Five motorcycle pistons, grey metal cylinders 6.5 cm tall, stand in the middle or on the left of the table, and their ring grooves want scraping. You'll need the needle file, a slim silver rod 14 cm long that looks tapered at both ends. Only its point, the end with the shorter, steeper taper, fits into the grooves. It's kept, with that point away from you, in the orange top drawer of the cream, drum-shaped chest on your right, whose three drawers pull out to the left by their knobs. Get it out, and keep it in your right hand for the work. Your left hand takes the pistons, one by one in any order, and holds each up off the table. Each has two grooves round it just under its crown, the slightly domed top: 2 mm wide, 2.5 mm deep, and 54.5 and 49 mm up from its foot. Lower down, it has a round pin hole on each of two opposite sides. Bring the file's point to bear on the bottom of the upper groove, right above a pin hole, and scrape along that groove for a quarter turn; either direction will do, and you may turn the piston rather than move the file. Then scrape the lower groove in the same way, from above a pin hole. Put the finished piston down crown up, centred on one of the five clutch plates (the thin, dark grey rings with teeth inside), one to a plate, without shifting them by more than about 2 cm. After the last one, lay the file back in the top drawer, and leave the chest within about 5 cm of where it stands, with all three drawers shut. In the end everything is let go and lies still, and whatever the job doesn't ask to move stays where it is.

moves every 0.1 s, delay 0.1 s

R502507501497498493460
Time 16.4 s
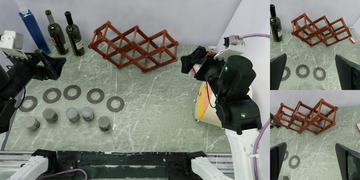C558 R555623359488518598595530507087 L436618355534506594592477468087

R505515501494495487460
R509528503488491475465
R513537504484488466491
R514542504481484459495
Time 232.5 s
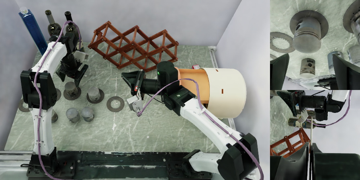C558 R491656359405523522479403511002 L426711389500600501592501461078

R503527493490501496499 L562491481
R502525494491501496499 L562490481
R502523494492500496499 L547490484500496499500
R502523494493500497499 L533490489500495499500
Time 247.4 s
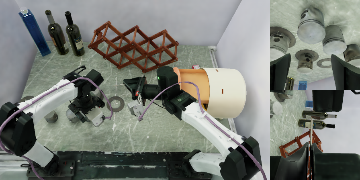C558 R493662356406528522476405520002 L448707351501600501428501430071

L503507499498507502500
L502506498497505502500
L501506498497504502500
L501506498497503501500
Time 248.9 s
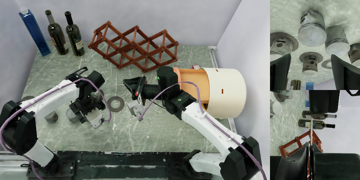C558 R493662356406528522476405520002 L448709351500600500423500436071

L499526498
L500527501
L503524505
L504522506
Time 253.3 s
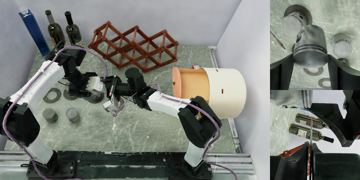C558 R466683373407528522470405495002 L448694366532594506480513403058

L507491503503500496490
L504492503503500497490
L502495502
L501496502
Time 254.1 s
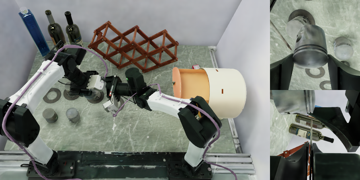C558 R466683373407528522470405495002 L450691366536593508481516403058

hold
hold
hold
L500501502502507501490
L500500504505514502490
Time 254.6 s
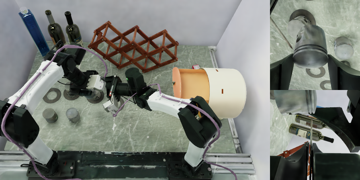C558 R466683373407528522470405495002 L450691366536593509481517403058

L501500506507520503490
L502500507509523503490
L502499507509524503490
L502499507509524503490
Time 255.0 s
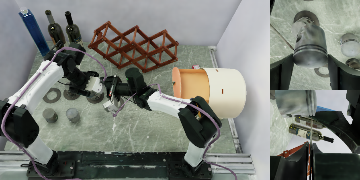C558 R466683373407528522470405494002 L450691368536593509466522408058

L502500506508520503490
L502500504506517503490
L502500503504512502490
L501501502503510502490
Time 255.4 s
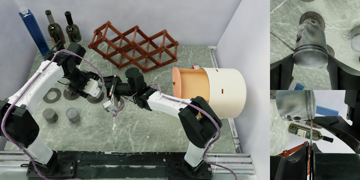C558 R466683373407528523470405494002 L451690369536593509451527417058

R500502499 L500501501501505501490
R500502499 L500501500500500500490
R500502499
R500502499
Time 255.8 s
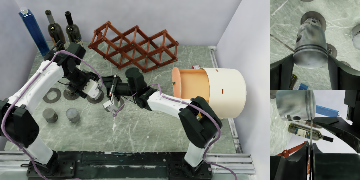C558 R466683373407528523470405494002 L451690369536593509448528419058

R500502499
R500502499
R500502499
R500502499
R500502499
R500502499
R500502499
R500502499
R500502499
R500502499
R500502499
L500500500498497500490
L500499500497495500490
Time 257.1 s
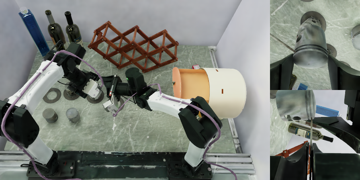C558 R466683373407528523470405494002 L451690369536593509448528419058

L500499500494486499490
L501499501491479498490
L502500502487469497490
R501502501 L503503503484462496490
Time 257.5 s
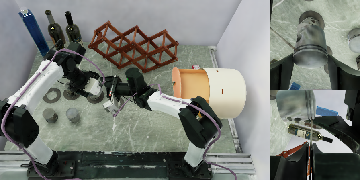C558 R466682373406527522471405494002 L451690369536593510459525412058

R501504501 L503504503481457496490
R501504500 L502504503480454496490
R500503500 L501502503480453495490
R500503500 L500500502480453495490
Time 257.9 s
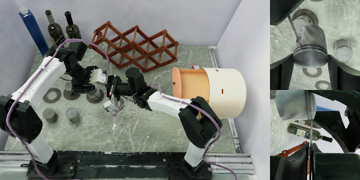C558 R466682373407527523470405494002 L451690370536593510497511401058

R500503500 L500500503480453495490
R500503499 L500501504480452495490
R500503499 L500503504480452495490
R500503499 L501504504480452495490
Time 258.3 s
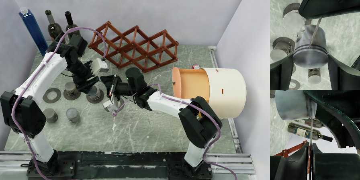C558 R466682373407528523470405494002 L451689370536593509539494408058

R500503499 L501504503480452495490
R500502499 L501504503480452495490
L500502503481456495490
L500500503483460495490
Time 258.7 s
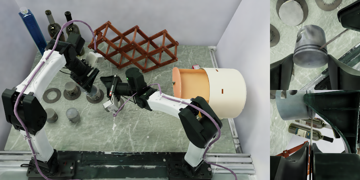C558 R466683373407528522470405494002 L451690370535593510574479436058

L500500504486470496490
L501501503489477497490
L502502503492486498490
L502502502494491499490
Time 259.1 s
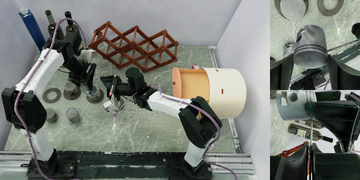C558 R466682373407528522470405494002 L450690371535593510588471461058

L502502502496495499490
L501502503497497499490
L501502503497498499490
L501502503497498499490
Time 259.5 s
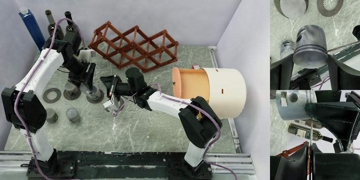C558 R466682373407528522470405494002 L450690370535593510589470466058

L501502503
L501502502
hold
hold
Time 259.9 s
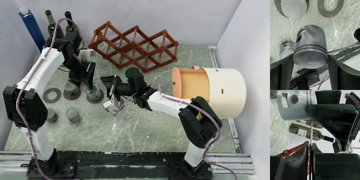C558 R467683373407529523470405495002 L450690371535593509590469468058

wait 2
L497502499
L492503497
L489505496
L485507495
L485507491503509503490
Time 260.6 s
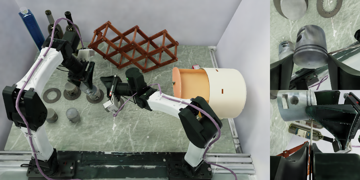C558 R466683373407528522470405495002 L450690372537592509589467470058

L487505488507517504490
R500498502 L492500485516538506490
R500498502 L495496484524556508490
R500498502 L497492485530570509490
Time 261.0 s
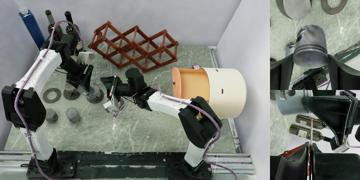C558 R466683372407529522470405495002 L447693371538592507584470454058

R500498502 L499491485533578510490
R500498502 L497494487534581511490
R500498502 L495496488534582512490
R500498502 L494497492529568511490
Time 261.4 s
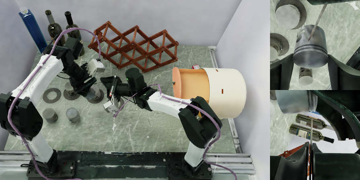C558 R466683372407529522470405495002 L449691366539592507534493406058

R500498502 L494498495524554509490
R500498502 L495498500517534508490
R499498502 L496499501511521507490
R500498501 L498499502507512506490
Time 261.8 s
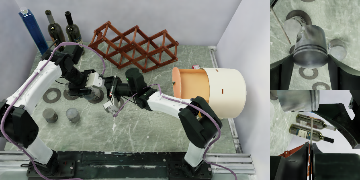C558 R466683372407529522470405495002 L450690365540592507487513402058

R500498501 L498499501505507505490
R499498502 L496499501504505505490
R499498501 L495498501504504505490
R500498501 L495499501504503505490
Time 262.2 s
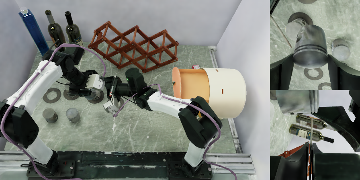C558 R466683372407529522470405495002 L450690365540592507482515403058

R500498501 L495499501504503505490
R500498502 L495499501504503505490
R500498501 L495499501504503505490
R500498501 L494499501503502505490
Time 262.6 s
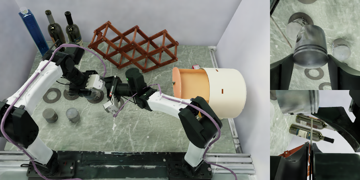C558 R466683372407529522470405495002 L450690365539592507480515403058

R500498501 L494499500503501504490
R500498501 L495498500502501503490
R500498501 L497498499
R499498501 L499498498
